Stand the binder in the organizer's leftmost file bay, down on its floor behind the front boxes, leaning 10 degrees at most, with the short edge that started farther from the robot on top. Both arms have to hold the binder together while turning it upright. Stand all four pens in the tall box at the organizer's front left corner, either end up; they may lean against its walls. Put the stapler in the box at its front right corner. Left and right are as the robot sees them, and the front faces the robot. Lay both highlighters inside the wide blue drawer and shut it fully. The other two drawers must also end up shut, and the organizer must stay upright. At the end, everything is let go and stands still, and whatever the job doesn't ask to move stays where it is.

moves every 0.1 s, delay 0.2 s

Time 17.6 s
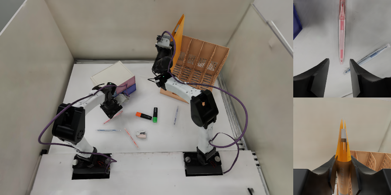C559 R537640423539464585589491456020 L447731358509599510562502422041

R501495498 L494506488495501502500
R502495498 L495505489496501502500
R502495498 L496503492497501502500
R502494498 L497502494497501501500
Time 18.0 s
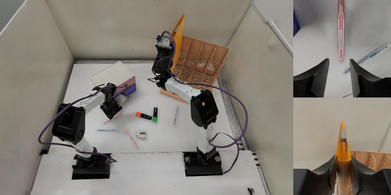C559 R537640423538465585589491456020 L446732357508599509562502421041

R502494498 L498501496
R502494498 L499500497
R502494498
R501494498
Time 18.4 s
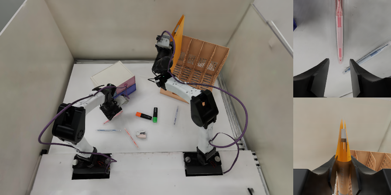C559 R537640424538465585589490456020 L446732356508599507561501421041

R501494498
R501494498
R501495498
R500497499
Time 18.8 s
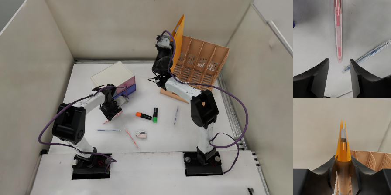C559 R537640423538465585589491456020 L445733355507600506561500421041

hold
hold
hold
hold
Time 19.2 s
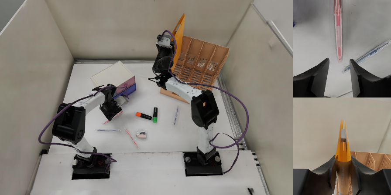C559 R537638423539464585589492456020 L445733355507600506561500421041

hold
R502500501503500502490
R504498502505500503490
R504505503506500504490
R504513503506500504490
R502532506503500502490
R498553509
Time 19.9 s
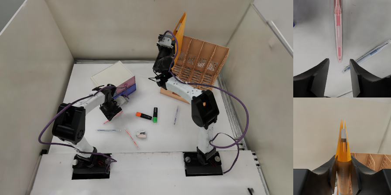C559 R539636422540462583589496455021 L445733355507600506561500421041

R496571513495500499490
R495581516492500498490
R495576516491500497490
R497567513492500498490
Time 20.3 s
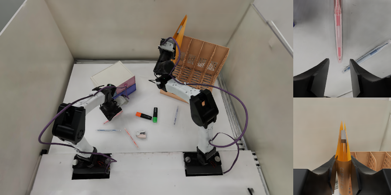C559 R540645423541461582589499455021 L445733355507600506561500421041

R498551510494500499490
R499541507495500499490
R499534506496500499490
R499533506496501498490
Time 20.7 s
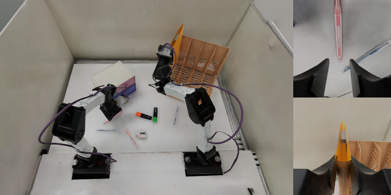C559 R539655425540464584589497456021 L445733355507600506561500421041

R499533506495501498490
R499533506495501498490
R499533506495501498490
R499533506495501498490
